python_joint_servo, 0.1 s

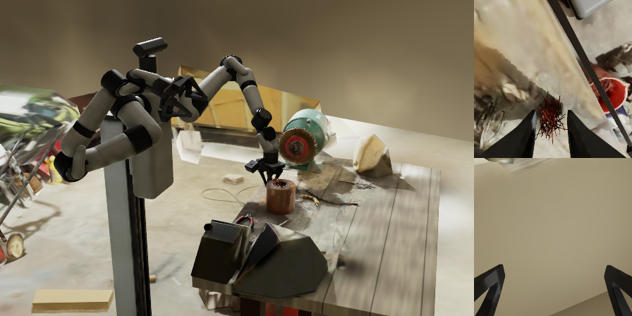R joints 37 65 126 -142 16 -51 -75, 277 -261 423, 93 0 -38, 13 94 31, 89. L joints 45 139 58 -134 28 15 -54, 378 181 18, -2 -1 -100, -84 54 1, 28. Camera 895 -1664 819, -31 89 -34, 94 33 0
right.servo_j([0.640, 1.127, 2.199, -2.485, 0.272, -0.882, -1.300])
right.gripper.move(0.089)
left.servo_j([0.786, 2.427, 1.010, -2.334, 0.494, 0.257, -0.950])
left.gripper.move(0.028)

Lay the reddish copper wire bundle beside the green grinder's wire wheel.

left.servo_j([0.787, 2.436, 1.011, -2.326, 0.493, 0.254, -0.936])
left.gripper.move(0.000)
